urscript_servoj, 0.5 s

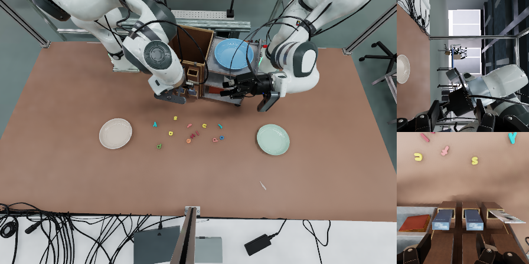R joints 3 30 51 -84 -4 93 64, 395 -58 300, -38 6 -92, -20 -98 1, 67. L joints 76 21 -102 -131 -99 129 46, 495 120 430, 17 -99 1, 1 1 100, 56. Camera 837 26 930, -32 0 -95, -2 100 1
servoj([0.0594, 0.5246, 0.8823, -1.4595, -0.0681, 1.6244, 1.1174]) # right
rq_move(62) # right
servoj([1.3302, 0.3598, -1.7735, -2.2940, -1.7355, 2.2437, 0.8110]) # left
rq_move(95) # left

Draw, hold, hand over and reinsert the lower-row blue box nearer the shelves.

servoj([0.1216, 0.6438, 0.8663, -1.4021, -0.0593, 1.6434, 1.1509]) # right
rq_move(61) # right
rq_move(94) # left
